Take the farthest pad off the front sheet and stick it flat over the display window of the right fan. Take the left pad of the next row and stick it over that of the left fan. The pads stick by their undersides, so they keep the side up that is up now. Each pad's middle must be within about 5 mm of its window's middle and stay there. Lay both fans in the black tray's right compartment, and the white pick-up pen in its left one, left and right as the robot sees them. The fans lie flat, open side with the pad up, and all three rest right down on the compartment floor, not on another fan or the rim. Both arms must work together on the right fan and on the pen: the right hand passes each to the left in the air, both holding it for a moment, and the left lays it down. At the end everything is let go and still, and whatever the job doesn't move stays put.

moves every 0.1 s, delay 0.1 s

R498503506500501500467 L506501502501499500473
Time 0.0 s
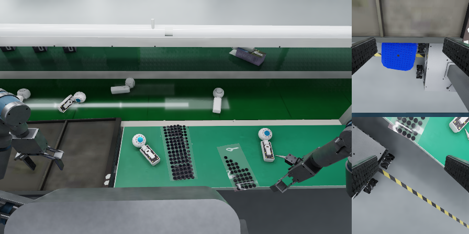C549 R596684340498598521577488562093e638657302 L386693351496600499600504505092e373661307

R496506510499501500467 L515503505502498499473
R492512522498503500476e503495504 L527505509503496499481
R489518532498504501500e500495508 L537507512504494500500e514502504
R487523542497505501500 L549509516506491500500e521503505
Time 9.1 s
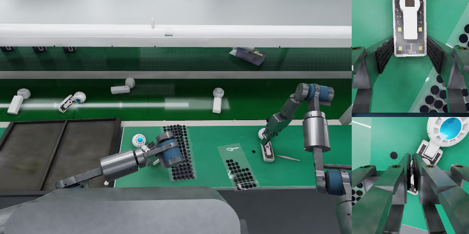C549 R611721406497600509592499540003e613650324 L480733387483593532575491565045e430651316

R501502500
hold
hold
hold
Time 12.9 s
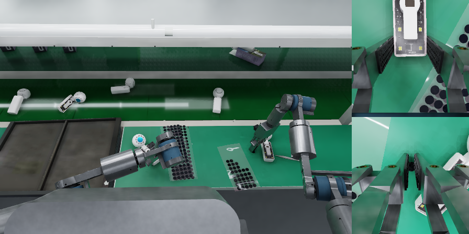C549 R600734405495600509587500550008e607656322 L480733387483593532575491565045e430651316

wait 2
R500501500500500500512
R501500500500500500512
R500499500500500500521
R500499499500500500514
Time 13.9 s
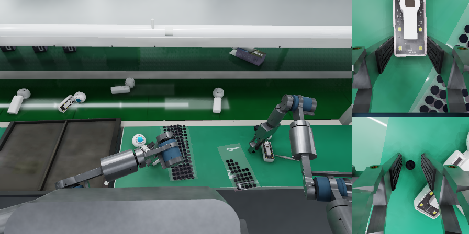C549 R601734405496600509587500550030e607657321 L480733387483593532575491565045e430651316

R501502499
R500502499
hold
Re495502500
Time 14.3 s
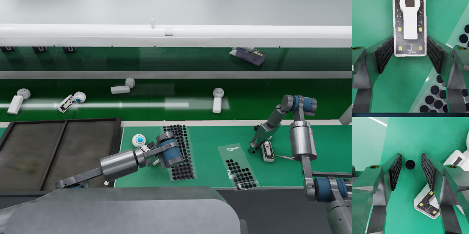C549 R601734405495599509587500550030e607657321 L480733387483593532575491565045e430651316

Re495502500
hold
hold
hold
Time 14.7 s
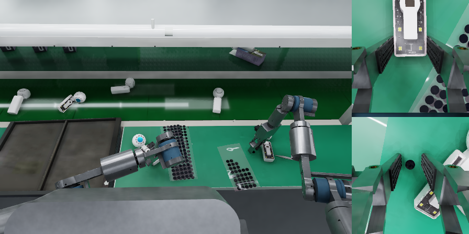C549 R601734405495599509587500549031e606657321 L480733387483593532575491565045e430651316

R501500500500500500493
R500499500500500500493
R500498500500500500487
R501499500500500500491
R501500500500500500488
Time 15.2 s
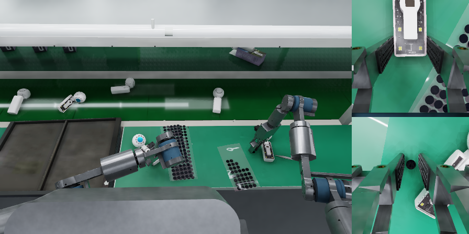C549 R600734405495599509587500549017e606657321 L480733387483593532575491565045e430651316

R500500500500500500493
R500500500500500500493
R500501500
hold
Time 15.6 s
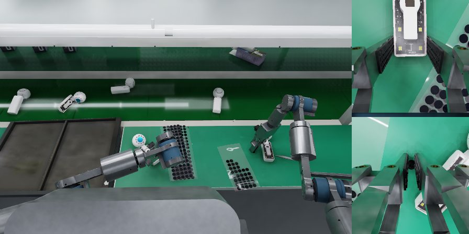C549 R600734405495599509587500549009e606657321 L480733387483593532575491565045e430651316

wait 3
R501495500
R501489500
R500481500
R500476501
R500474501
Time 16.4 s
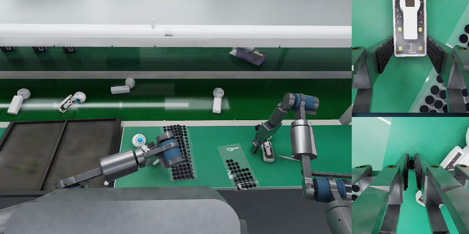C549 R600730403495600508587500550009e607656321 L480733387483593532575491565045e430651316

R500473500
R507480501
R515487503
R520497504
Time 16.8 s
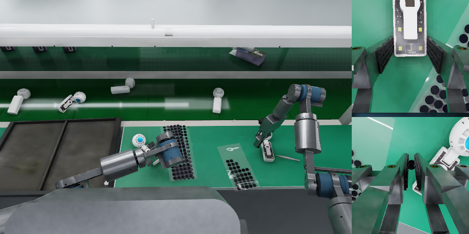C549 R603720404495600508587500550009e608653323 L480733387483593532575491565045e430651316

R522505504
R517507503
R512505502
R508504502e497500500
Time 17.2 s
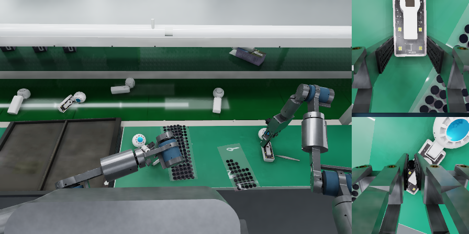C549 R611722405496600508587500550009e611651324 L480733387483593532575491565045e430651316

R506505502e496501500
R502503501
hold
hold
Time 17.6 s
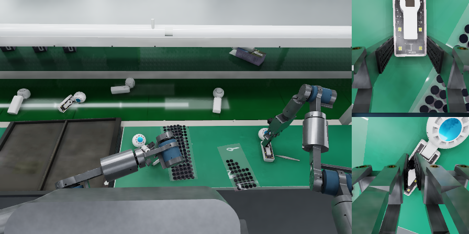C549 R613723407495600508587500549009e611651324 L480733387483593532575491565045e430651316

hold
R504503501
R509506501
R509506502
R507505502
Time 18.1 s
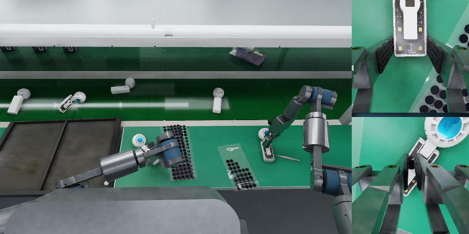C549 R615726406495600508587500550009e611650324 L480733387483593532575491565045e430651316

R504505501
R502505500
R501502500
hold
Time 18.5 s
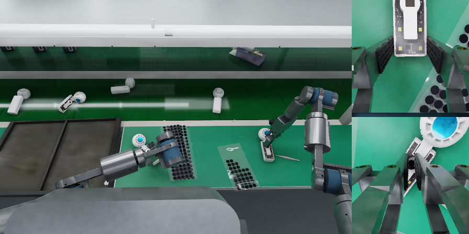C549 R615726408495600508587500550009e611650325 L480733387483593532575491565045e430651316

hold
hold
R500500501500500500513 L500493500
R500500501500500500513 L500487500
R500500500500500500510 L502474499500503500490
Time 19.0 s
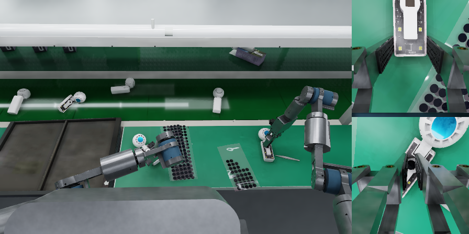C549 R616726408495600509587500549015e611650325 L480731387484593532576491565045e430651317

L505464499500506500490
R500493499 L513476497500517500490
R500486499 L520491494500526501490e493511496
R494475495501498500511 L521500493500528501490e494514493
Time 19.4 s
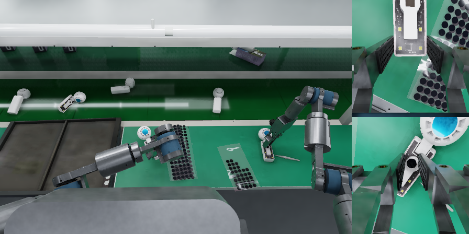C549 R616725407495600508587500550020e611650325 L485720386489593534587492549045e428649318

R489466491500496500511 L523502492500528501490
R468479485500488500508e488512496 L523501492500528501490
R449495481501482500500 L523501492500528500490
R440505478500480501500 L523501493500528500490e495508496
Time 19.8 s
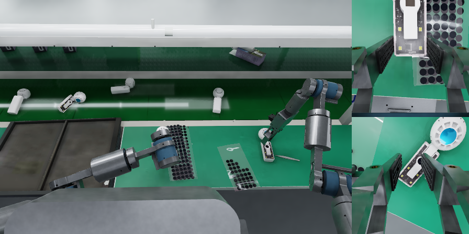C549 R607714403495599509580499560030e609652323 L495721383503594535600494508045e425653317

R440507478500479501500 L522502493500528501490e499508494
R444507480500481500500 L524503491500528500490
R449508481500483500500 L526502492500528500490
R461512487500488501500 L530505491500527501490
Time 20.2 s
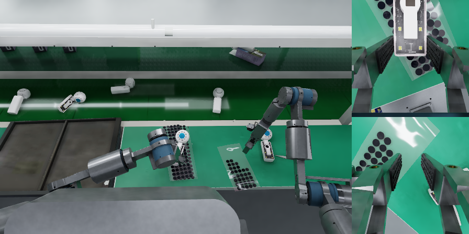C549 R581717392492599507557499582030e601661318 L506722380518594529591495459045e425654316

R471516491500492501500 L533508490500525501490e517496496
R479520495500496500500 L532508489500520500490e520499492
R485523497 L529508489500515499490
R488519498 L520506493500511500490
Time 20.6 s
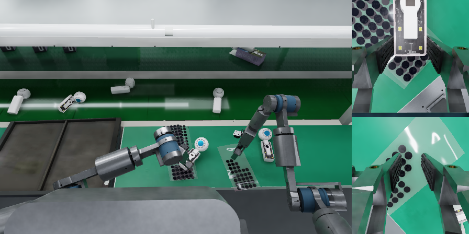C549 R572724390491599507551499586030e596665316 L517725377524594524576497435045e429652317

R491514499 L513503496500507500490
R494510500 L505500500500503500490
R495508499
R497504499
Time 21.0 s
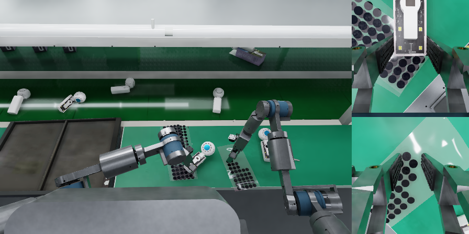C549 R569729390491599507551499586030e594667314 L521727376526594521570496429045e430648318

hold
hold
hold
R496503500
R493507500
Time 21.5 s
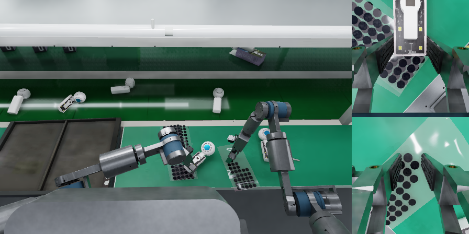C549 R568730389491599507551499586030e594667313 L521727376526594521570496429045e430648318

R493507500
R495506500
R497505500
R499505499
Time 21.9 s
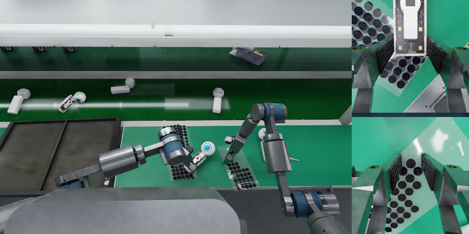C549 R566733389491599507551499586030e592668313 L521727376526594521570496429045e431648318

R500503499
hold
hold
hold
R500500500500501500489
